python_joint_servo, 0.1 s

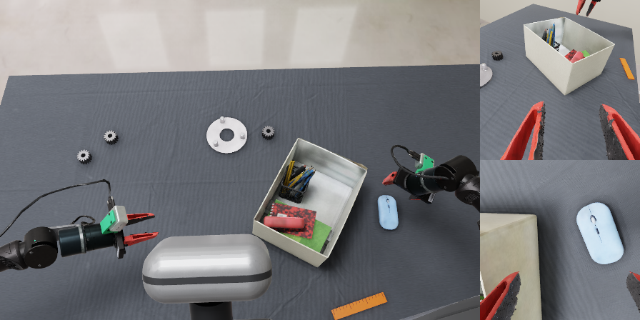R joints 34 100 -76 -1 -68 56, 403 -500 161, 21 14 -97, -50 -83 -23, 81. L joints -28 100 -34 -14 16 23, 302 158 286, 25 -91 -34, -95 -30 11, 39. Camera 27 -46 1208, 43 -2 -90, -5 -100 0
right.servo_j([0.598, 1.745, -1.322, -0.020, -1.192, 0.985])
right.gripper.move(0.081)
left.servo_j([-0.482, 1.749, -0.596, -0.242, 0.274, 0.406])
left.gripper.move(0.039)

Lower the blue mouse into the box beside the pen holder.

right.servo_j([0.471, 1.764, -1.311, -0.160, -1.146, 0.776])
right.gripper.move(0.080)
left.gripper.move(0.040)
